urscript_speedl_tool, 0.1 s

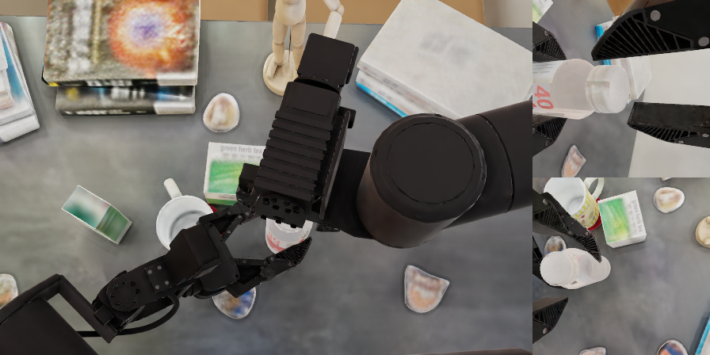R 33 651 131, 0 100 0, 95 0 -30, 70. L 35 740 134, 81 38 44, 48 0 -88, 58. Camera 849, 0 97 26, 100 0 0

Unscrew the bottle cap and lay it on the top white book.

speedl(in_tool([0.005, -0.011, -0.010, 0.02, 0.02, 0.01]), a=5) # right
rq_move(185) # right
speedl(in_tool([-0.005, 0.003, 0.001, 0.00, 0.00, 0.00]), a=5) # left
rq_move(215) # left
